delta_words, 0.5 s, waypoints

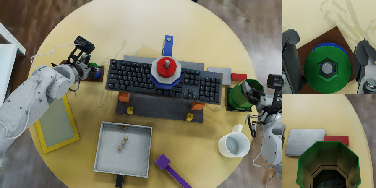R 398 695 269, 8 37 93, 100 0 -8, 114. L -194 844 407, 38 71 60, 84 1 -55, 47. Camera 918, 0 95 31, 100 0 0

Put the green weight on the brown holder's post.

R right 0 tipaway 0 open 1 L down 13 away 1 tipaway 0 close 46
